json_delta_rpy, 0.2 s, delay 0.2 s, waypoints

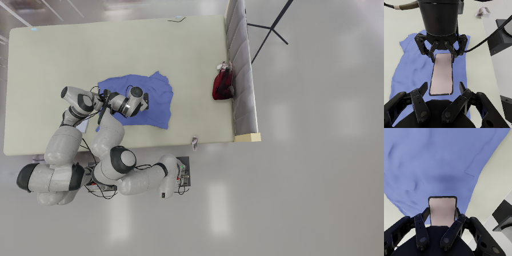R 499 -20 127, 1 40 -91, -100 1 -1, 77. L 491 68 182, -2 -41 -91, -100 0 2, 89. Camera 183 -469 1315, 10 0 -100, -6 -100 -1

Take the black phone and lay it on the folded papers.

{"right": {"position": {"x": -0.7, "y": -0.9, "z": -0.8}, "rotation": {"roll": -0.2, "pitch": 0.1, "yaw": 0.5}, "grip": 0.41}, "left": {"position": {"x": 7.7, "y": -4.5, "z": -20.0}, "rotation": {"roll": 0.4, "pitch": -1.3, "yaw": 0.7}}}
